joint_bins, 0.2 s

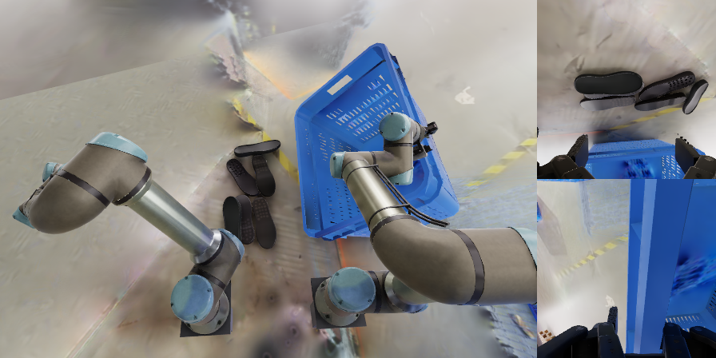R joints -92 -84 -127 -26 51 -21, 474 -543 652, 38 -64 -67, 2 72 -69, 37. L joints -29 -124 -96 -89 62 159, 460 500 418, 15 -71 -69, 99 9 12, 87. Camera -154 12 1458, 52 -2 -85, -5 -100 -1

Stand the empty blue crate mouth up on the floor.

98 115 136 153 159 102 92 128 128 128 128 128 128 254
